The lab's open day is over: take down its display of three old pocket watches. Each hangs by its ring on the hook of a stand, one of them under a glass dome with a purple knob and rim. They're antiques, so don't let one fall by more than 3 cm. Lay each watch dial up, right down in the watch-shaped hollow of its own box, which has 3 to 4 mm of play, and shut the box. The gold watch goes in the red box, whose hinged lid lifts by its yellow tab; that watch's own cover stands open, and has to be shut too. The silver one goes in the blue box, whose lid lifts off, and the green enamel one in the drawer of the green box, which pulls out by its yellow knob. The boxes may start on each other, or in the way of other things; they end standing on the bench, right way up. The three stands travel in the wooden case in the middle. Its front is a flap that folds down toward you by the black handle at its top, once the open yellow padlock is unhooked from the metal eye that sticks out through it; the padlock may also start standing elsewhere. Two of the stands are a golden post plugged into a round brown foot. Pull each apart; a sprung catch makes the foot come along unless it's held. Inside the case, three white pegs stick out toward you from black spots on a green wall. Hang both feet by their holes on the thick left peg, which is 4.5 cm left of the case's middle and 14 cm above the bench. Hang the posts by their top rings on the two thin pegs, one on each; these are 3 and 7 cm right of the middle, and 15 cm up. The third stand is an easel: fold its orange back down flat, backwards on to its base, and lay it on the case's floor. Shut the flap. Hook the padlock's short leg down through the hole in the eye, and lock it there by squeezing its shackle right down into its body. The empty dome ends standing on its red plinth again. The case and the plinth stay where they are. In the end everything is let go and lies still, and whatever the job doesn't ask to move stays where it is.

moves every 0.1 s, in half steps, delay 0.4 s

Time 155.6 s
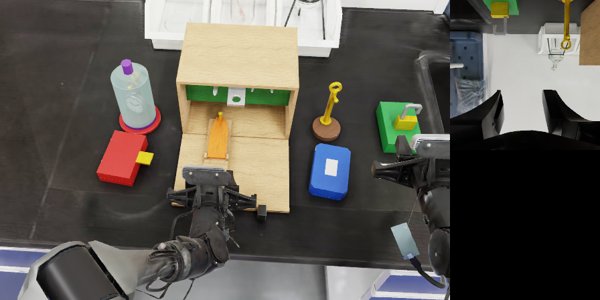C556 R585647361508528596400501508040 L500690370508541591400501509046

L494524474492500503500
L496522478494500502500
L497520484
L497520488
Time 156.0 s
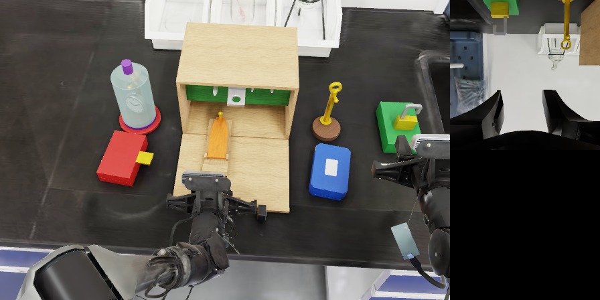C556 R585647361508528596400501508040 L500690367507543590400500508023

L495518490
L495518490
L497518490
L497516492
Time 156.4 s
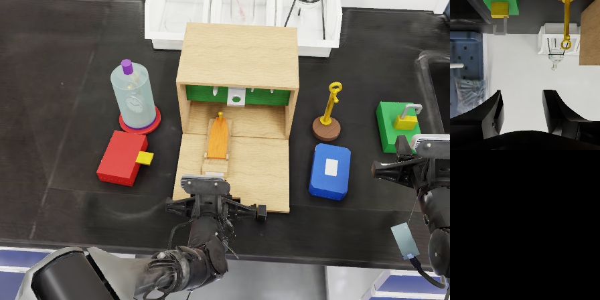C556 R585647361508528596400501508040 L500690366508543590400501508023

L498512494
L498512496
L498510498
L498508500
L500506500
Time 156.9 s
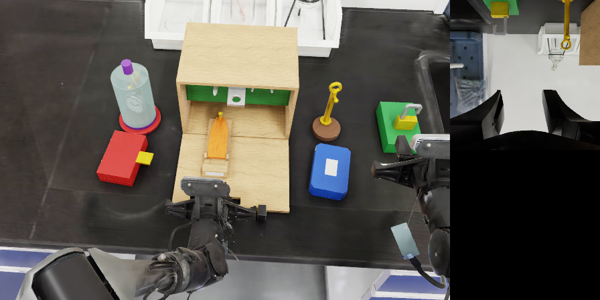C556 R585647361508528596400501508040 L499691365508544589400500508023

hold
hold
hold
hold
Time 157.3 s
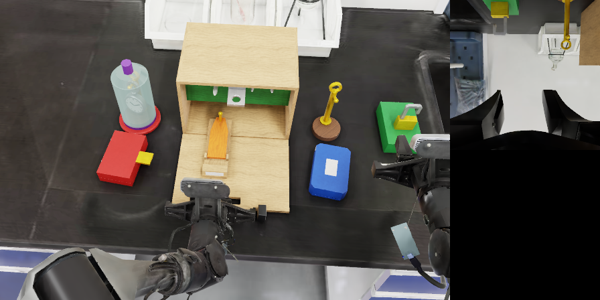C556 R585647361508528596400501508040 L499692364507545589400500508023

L501502510
L502508520
L502510526
L506508532
L506502524
L507496515
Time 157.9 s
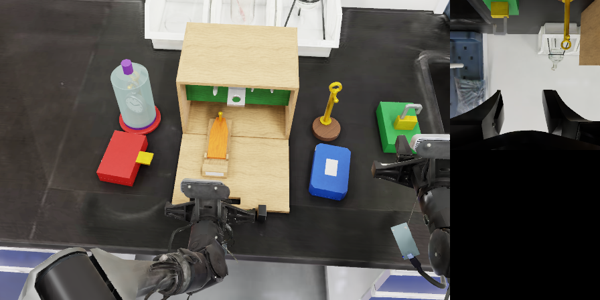C556 R585647361508528596400501508040 L499694365507545589400499508023

L509494509
L511492507
L509492507
L509492507
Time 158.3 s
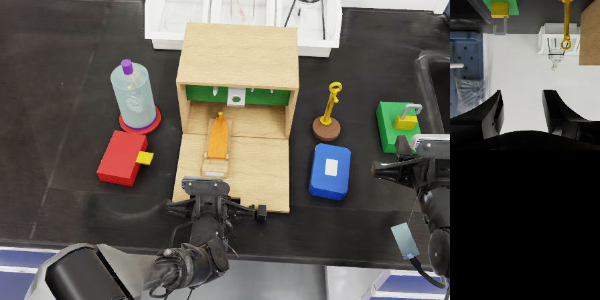C556 R585647361508528596400501508040 L499696367505545589400500506023

L506494506
L504494504
L503496516
L502496528
L501496544
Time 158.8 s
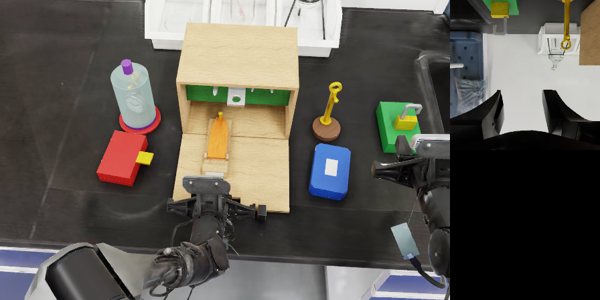C556 R585647361508528596400501508040 L500695368507545589400500508023

L502498554
L503498562
L503500566
L501500568
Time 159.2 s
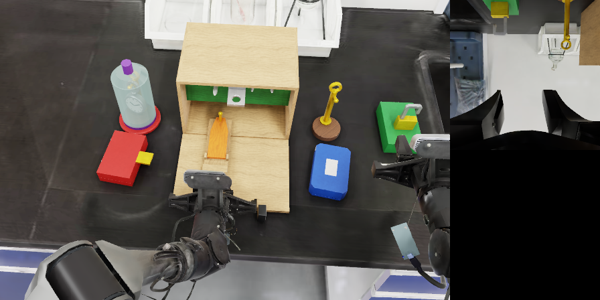C556 R585647361508528596400501508040 L500695372507545589400500508023

L499502568
L501500564
L501498560
L501496544
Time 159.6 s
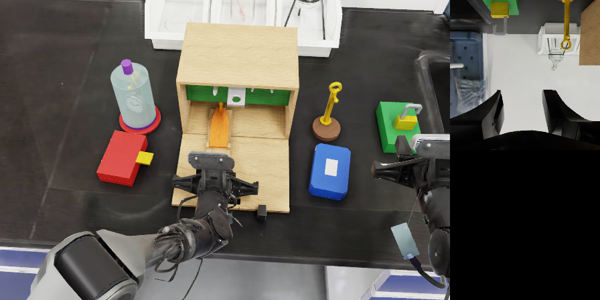C556 R585647361508528596400501508040 L502694383508544590400499509023

L503494536
L506496530
L508494527
L506492524
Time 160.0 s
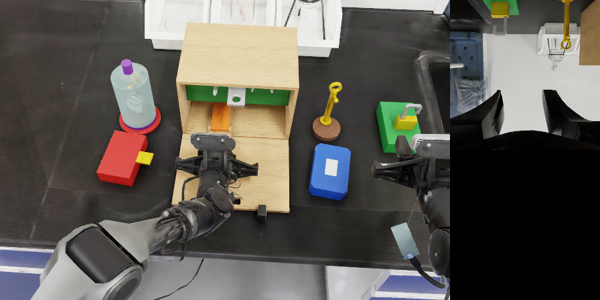C556 R585647361508528596400501508040 L502695393507544589400499508023

L507492517498502494500
L507492515498502494500
L509490515498504494500
L509490517498504494500
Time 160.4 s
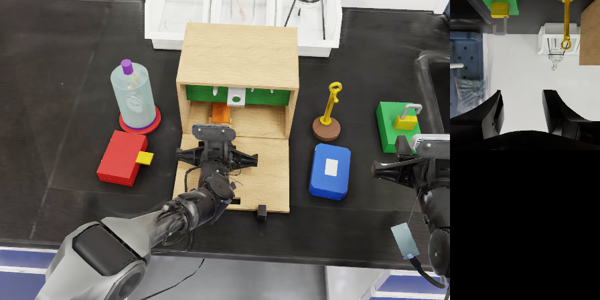C556 R585647361508528596400501508040 L502696398506544589400498507023

L509490517498504494500
L509494511498504494500
L510492505498504494500
L512490501500504494500
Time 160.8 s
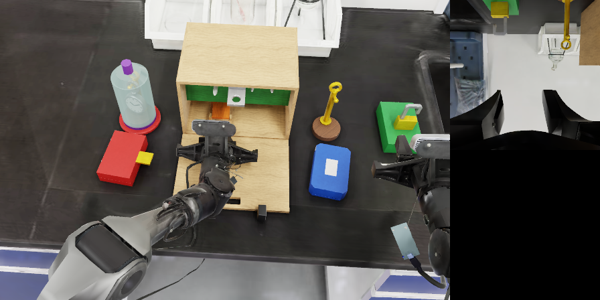C556 R585647361508528596400501508040 L502695401505544590400498507023

L514486501500506494500
L514484501500506494500
L514484501500506494500
L512486499500504494500
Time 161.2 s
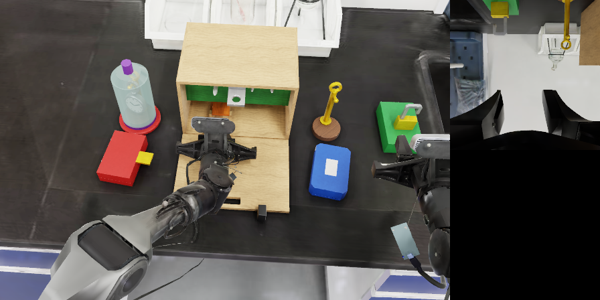C556 R585647361508528596400501508040 L501697402505545589400498506023

L512488499500504494500
L512488499500504496500
L510488499
L506490500
L500492502
L498494502
L496496500
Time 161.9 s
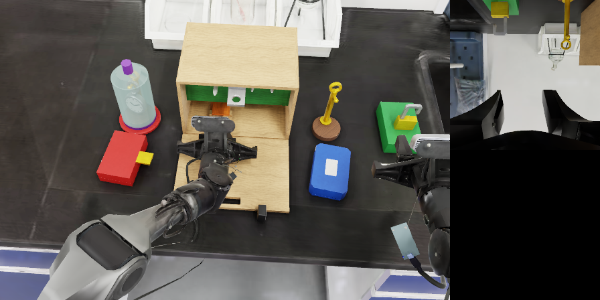C556 R585647361508528596400501508040 L502696402507546589400500508023

L496500500
L494500500
L494500500
hold
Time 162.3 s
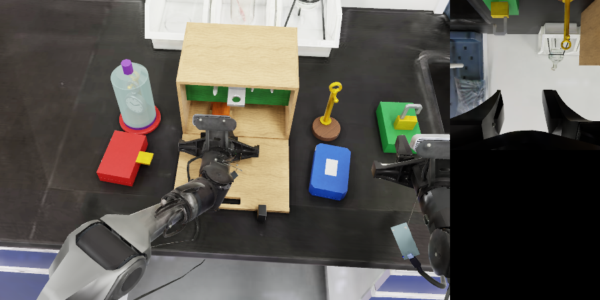C556 R585647361508528596400501508040 L503695402509545589400501509023

hold
hold
hold
R490520521502496502500 L501496482
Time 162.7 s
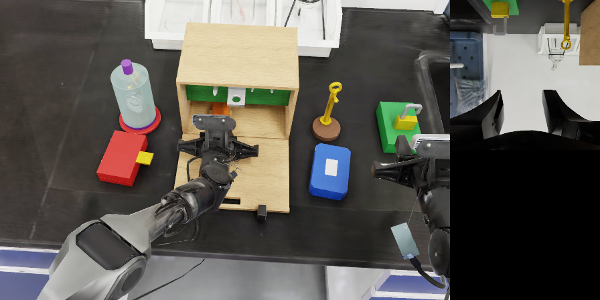C556 R585647361508528596400501508040 L503695402508545589400500508023

R477540540504494502500 L499490466
R468552557506492502500 L498486454
R471532546508492501500 L503488462
R470524548510492501500 L488482471502500500500
R468522557510492501500 L468474476502498500500
R465526565512490501500 L450466480504494498500
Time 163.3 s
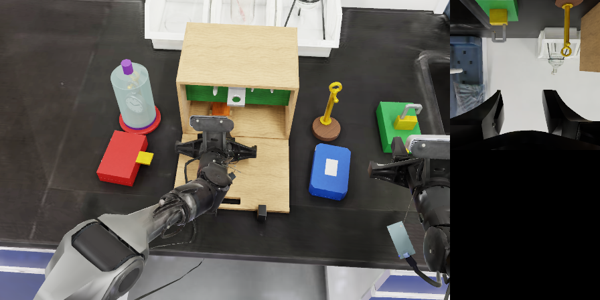C556 R583655365507529595400501507040 L501693399506545589400500507023

R470516550510492501500 L459474485504494500500
R470512550510490501500 L447472492504492500500
R466510559512490501500 L437472493504492500500
R463512569514490501500 L427468490504490498500
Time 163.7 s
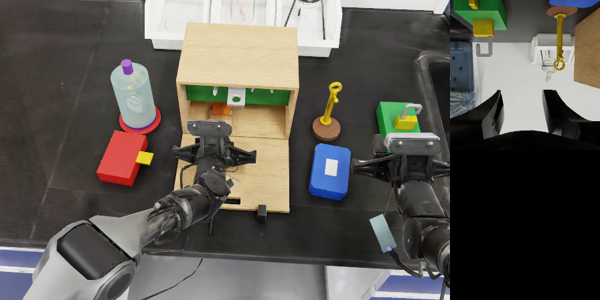C556 R580662372504528596400500504040 L500689394508545589400502508023

R470504552512492501500 L441476494504492498500
R468504551512490501500 L441476492506492500500
R464504557512490501500 L437478489506494502500
R461506567514490501500 L429474485506492502500
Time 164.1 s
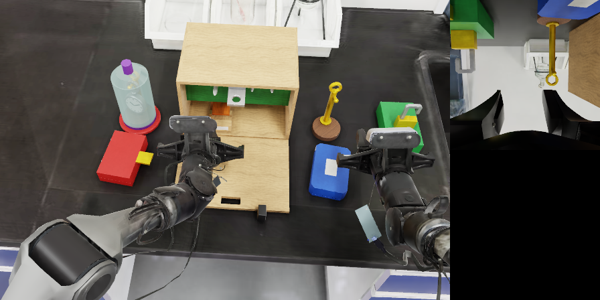C556 R576671383500526596400499500040 L491681392505543590400504504023

R468496551512492501500 L441482492504492502500
R467498547514490501500 L439480493506494504500
R464502549514490501500 L435482489506496506500
R460508557516490501500 L427478486506496506500
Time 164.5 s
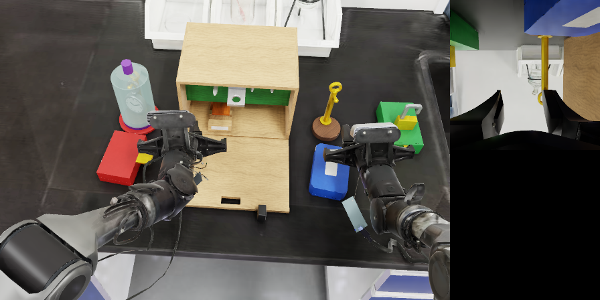C556 R571679392496526597400499496040 L483674391504540592400507501023

R467494543514492501500 L441486490504496504500
R476472524512494501500 L439486489506498506500
R485450511512494501500 L435486485507500508500
R488448507512496501500 L428486479505502510500
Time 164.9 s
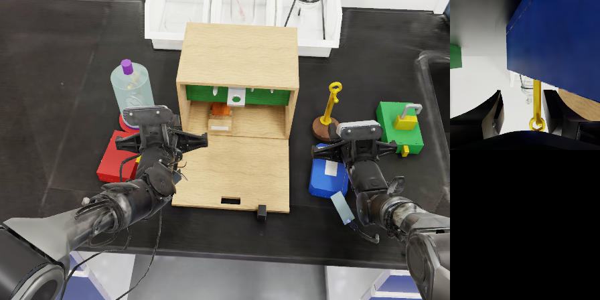C556 R567688400492524597400499493040 L473667389502536593400507500023

R490448507512496501500 L422482478505502512500
R492448507512498501500 L422482474505504512500
R494452504510498501500 L424486474505504512500
R496458504508498501500 L423492470505506512500
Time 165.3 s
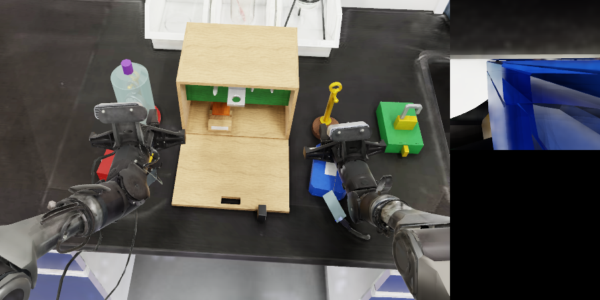C556 R565691402490524597400499491040 L465661387502533594400506500023

R496468502506500502500 L425496466503506510500
R498484502 L431500465501506508500
R500494500 L452508478498502506500
L459512485
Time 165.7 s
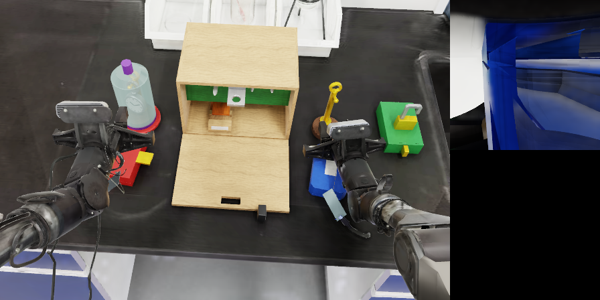C556 R564687402489521597401498489040 L451652382505528596400500505023

L461516489496498500500
L461520491496498496500
L463520495496498494500
L470522498496498494500
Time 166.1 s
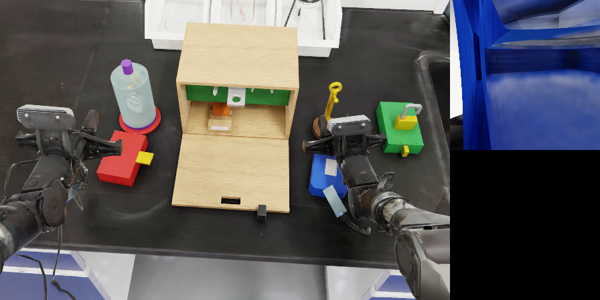C556 R564685403489519598401498489040 L443648376507527596400497508023

L476524500496496496500
L478524502496496496500
L480526502496496496500
L478526504496496494500
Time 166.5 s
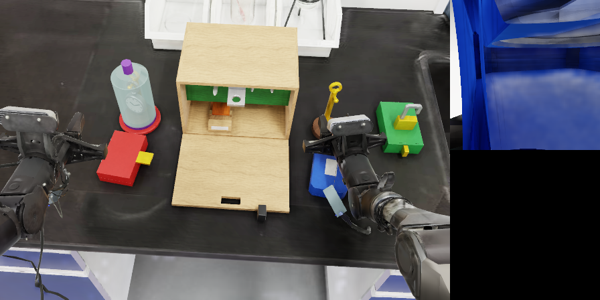C556 R564685403489519598401498489040 L437646373508528596401497509023

L480526504496498494500
L487528507496498494500
L491528509498496494500
L495530510498496494500
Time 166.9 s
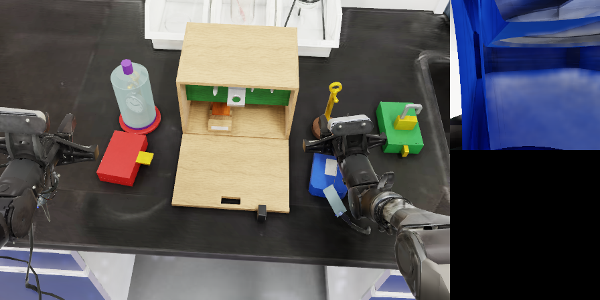C556 R564685403489519598401498489040 L435645372508529595400497509023

L495530512498496494500
L495530512498496494500
L495530512498496494500
L495526510498496494500
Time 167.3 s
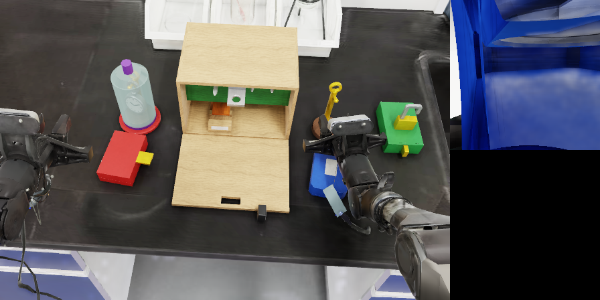C556 R564685403489519598401498489040 L433645371508530595401497510023

L497520508
L498510506
L498502502
hold
hold
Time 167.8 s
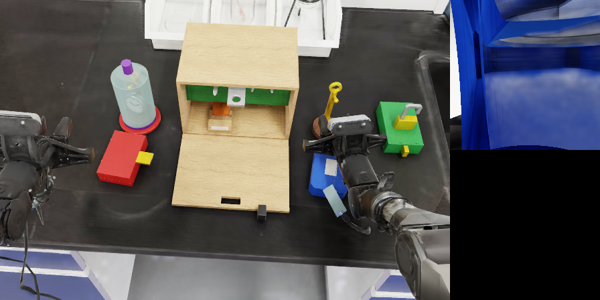C556 R564685403489519598401498489040 L433648372508531595400498509023

hold
R498504528500504500500
R496506554502510500500
R495508563502510498500
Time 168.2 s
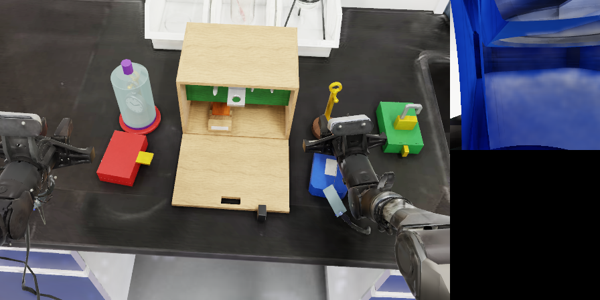C556 R564685403489519598401498489040 L433648372507531595400499508023

R498520552498506498500
R498522530
R499516516
R502510506
R502506504
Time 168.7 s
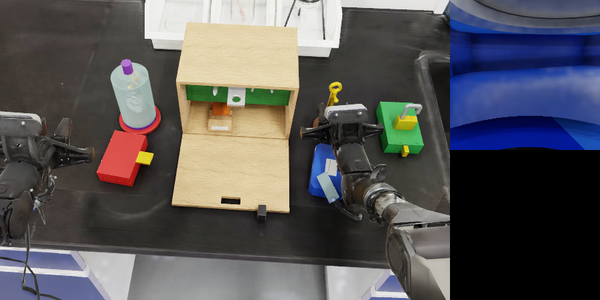C556 R563684410494517598400498494040 L433648372507531595400499508023

R502504504500500498460
R502504504500500498460
R502504502500500498474
R502504502500500498491
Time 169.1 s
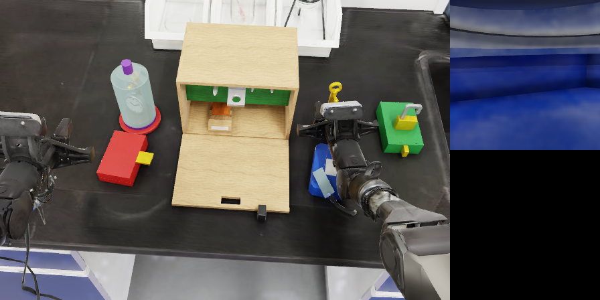C556 R563686413494518598400498494040 L433648372507531595400499508023

R502504502500500500491
R502502500500500500491
hold
hold
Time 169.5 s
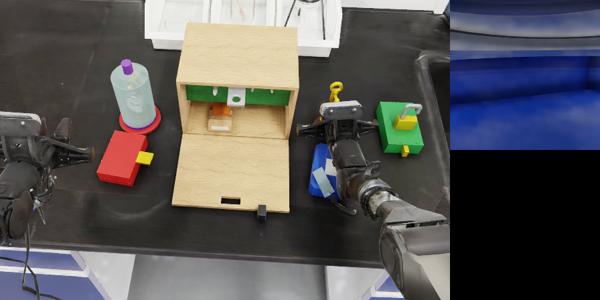C556 R563686413494518598400498494011 L433648372507531595400499508023

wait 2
R502482500
R504462500
R501442486491504509491
R498422474481508517491
R489416459476508526491
R478416450474510532491
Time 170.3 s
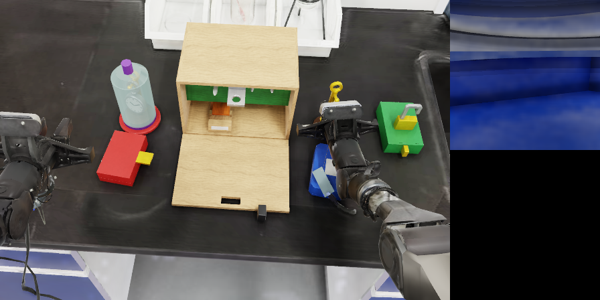C556 R563686413494519598400499494011 L433648372507531595400499508023

R465424438473508536491
R459438431469506537491
R450448426469502537491
R442456422469498537491
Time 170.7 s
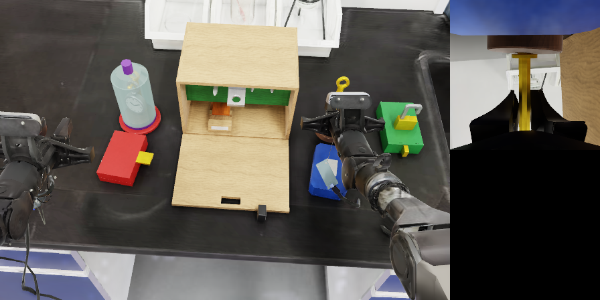C556 R563678408496533594401488500011 L433648372507531595400499508023

R458470447480498526491
R456480449480498528491 L530498496505512510507
R452486444476500532491 L557498490510522521507
R439492435469498539491 L577496484514532529511
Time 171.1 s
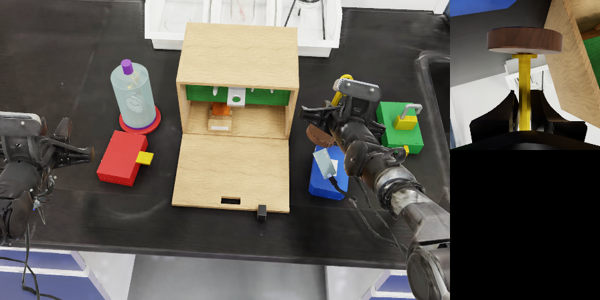C556 R557669396492548587405468508011 L433648372507531595400499508023

R435492433467498541491 L589492479518536531507
R429494433467496541491 L590490475520536531510
R427496433467498543491 L592488471522538528507
R425496434467496545491 L590490467522538528511
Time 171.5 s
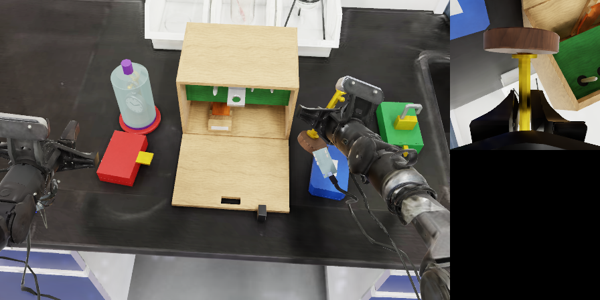C556 R552667390485555582411457513011 L437649371511530595401494514031

R425498436465496545491 L590492465522538526508
R442500452474496532491 L564492475515526517500
R440500450474496532491 L562494471515526515508
R436498447471494534491 L567496465517528515507
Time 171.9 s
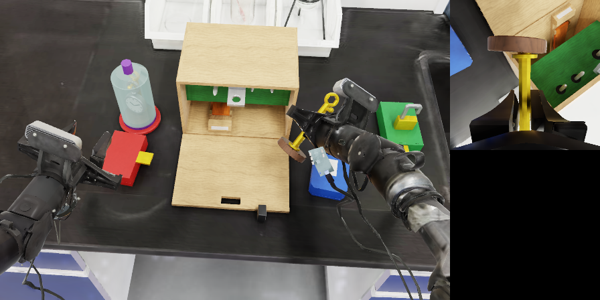C556 R542664379472563572423440522011 L452649366529524593410474535046

R442500452474494530491 L556496470515522513500
R436496449473494534491 L561496463515524513508
R430490445471492536491 L565496459517528513508
R436492449472492532491 L555498464515524511500
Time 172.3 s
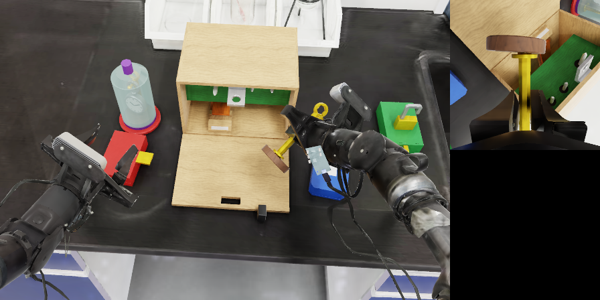C556 R535663374462565566434431530011 L463648361542520588420462547057

R431488443471490534491 L557498458515526511507
R427484439469490537491 L560500451515528511507
R433484443471490534491 L553500458513524509500
R429478439469488537491 L555500454515526507508
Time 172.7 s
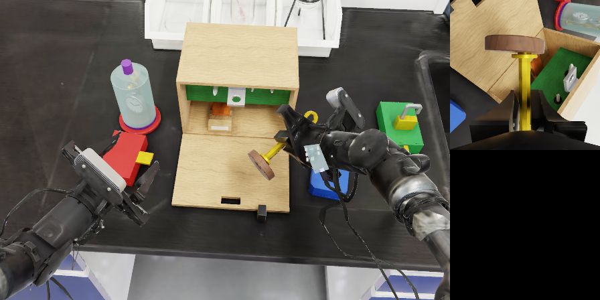C556 R529661369453565559444426537011 L472648355554517582432451555064

R429476437469486537491 L552500452515526507508
R431476437471486536491 L550500452514524505500
R442480448476486528491 L534500467508516503500
R446480452478486526491 L526500474506512502507
